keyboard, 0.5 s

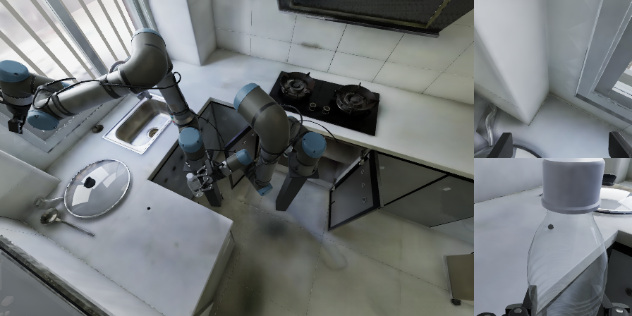R -248 891 377, -87 41 -28, -31 -2 95, 53. L -949 597 546, -64 77 -7, -10 0 99, 87. Camera 1698, -3 86 51, 100 4 0

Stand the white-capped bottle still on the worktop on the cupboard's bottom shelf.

R> d90 f71 s7 i1 q14 l2 x40
